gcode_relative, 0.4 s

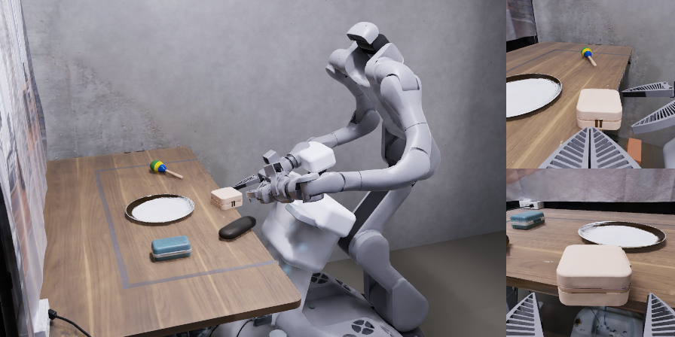R 449 -126 27, 91 24 -34, 26 -97 0, 119. L 487 58 106, 29 -88 -38, -95 -32 0, 0. Camera 1062 1688 834, -32 -88 -34, -94 34 0

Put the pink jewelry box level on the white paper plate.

T1 G91 G1 X12.8 Y3.5 Z-4.6 A0.0 B0.2 C-0.1 S119.2
